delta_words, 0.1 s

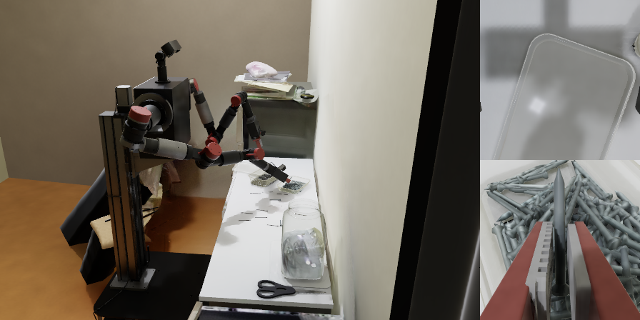R 234 811 1937, 69 60 41, 50 2 -87, 6. L 111 720 2188, 33 94 -2, -9 0 -100, 70. Camera 859, 0 34 94, 100 0 0

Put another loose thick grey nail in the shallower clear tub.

R close 6 L right 0
